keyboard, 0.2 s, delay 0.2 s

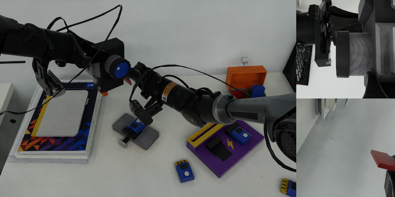R -64 445 500, -71 12 70, -33 -93 -17, 0. L -132 344 461, 65 57 51, -65 5 76, 38. Camera 581, -3 74 67, 100 4 0

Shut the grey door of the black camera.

R> a4 f1 s4 L> x16
